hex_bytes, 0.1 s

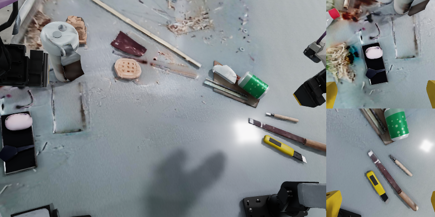R 492 435 351, -1 95 32, 80 -18 57, 92. L -195 419 268, -10 93 35, 99 6 13, 92. Camera 697, 20 86 47, 97 -23 0

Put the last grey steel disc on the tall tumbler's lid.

800800800800800800008800800800800800800000
